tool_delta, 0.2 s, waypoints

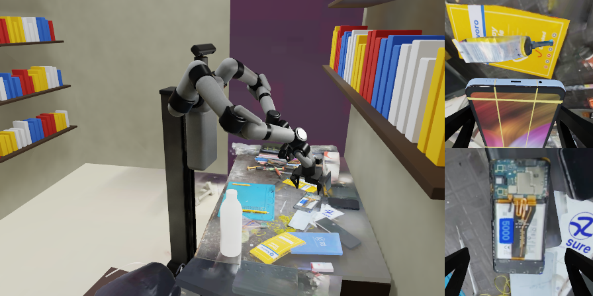R 361 638 1244, 13 97 22, 83 1 -56, 89. L 364 616 1498, 32 94 5, -74 22 64, 76. Base. Camera 725, 0 34 94, 100 0 0

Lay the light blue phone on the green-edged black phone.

R501499501500500500501 L475496505499497483460 B500500500
